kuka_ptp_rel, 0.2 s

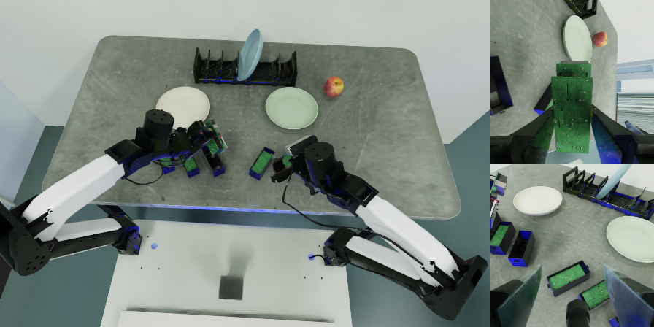R joints 47 43 39 -27 11 6, 225 -126 216, 71 47 -53, 55 -83 0, 63. L joints -36 58 45 -19 11 -65, 256 81 214, 55 -64 -54, 12 -58 81, 36. Camera -187 -29 920, 47 1 -89, 5 -100 2

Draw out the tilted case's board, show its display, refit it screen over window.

R: PTP_REL {A1 -3.62, A2 -1.45, A3 -0.45, A4 -0.22, A5 -3.38, A6 -2.02}
R: GRIP(64.4)
L: PTP_REL {A1 0.05, A2 6.98, A3 5.62, A4 -7.13, A5 -0.26, A6 -0.01}
L: GRIP(0.0)
